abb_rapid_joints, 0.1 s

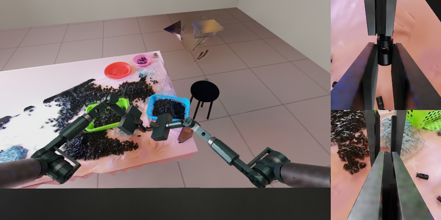R joints -67 97 57 -48 61 43 -76, 530 101 140, 19 77 -61, 97 -25 0, 0. L joints -115 -91 122 -59 -50 76 84, 535 132 125, -16 -59 -79, -97 26 1, 10. Torso joints 115. Base. Camera 109 1 911, 59 0 -80, 0 -100 0
T_ROB_R: MoveAbsJ [-67.3,97.0,56.8,-48.3,61.3,43.3,-76.4], vmax, fine, tool0;
T_ROB_R: g_MoveTo 0.0;
T_ROB_L: MoveAbsJ [-115.5,-91.3,121.6,-59.4,-50.1,76.2,84.1], vmax, fine, tool0;
T_ROB_L: g_MoveTo 9.8;
Set_torso [115.2];
Set_base [0.0,0.0,0.0];

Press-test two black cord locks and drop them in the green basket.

T_ROB_R: MoveAbsJ [-66.8,97.2,55.9,-47.6,61.6,42.4,-76.2], vmax, fine, tool0;
T_ROB_L: MoveAbsJ [-115.7,-91.5,121.6,-59.3,-50.1,76.0,84.0], vmax, fine, tool0;
T_ROB_L: g_MoveTo 2.6;
